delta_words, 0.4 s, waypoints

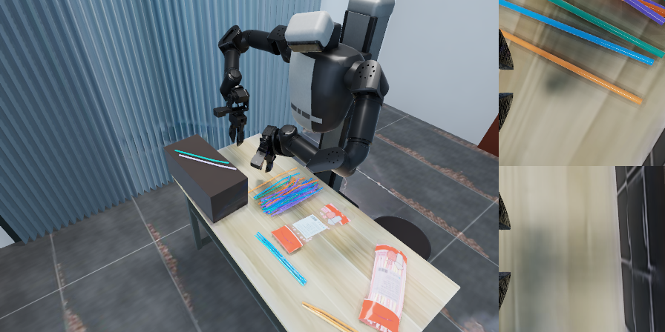R -70 870 1206, -10 99 -7, -57 0 82, 39. L 70 925 1061, -6 97 25, -89 -16 43, 21. Camera 997, 0 65 76, 100 0 0

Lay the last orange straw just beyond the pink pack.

R left 1 up 1 tipaway 0 open 1 L right 25 down 25 away 5 tipnear 10 cw 19 open 1
